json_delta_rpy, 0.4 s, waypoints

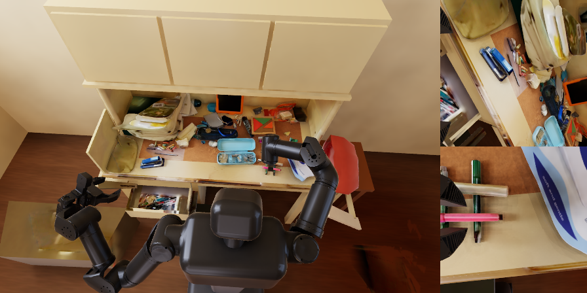R 496 -212 31, -2 -15 -99, -100 10 0, 26. L 265 541 210, 70 -40 -59, -51 -86 -2, 94. Camera -194 37 1278, 54 3 -84, 6 -100 1

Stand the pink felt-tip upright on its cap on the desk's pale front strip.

{"right": {"position": {"x": -0.2, "y": -2.7, "z": -9.1}, "rotation": {"roll": -0.1, "pitch": 0.1, "yaw": 0.0}, "grip": 0.01}}
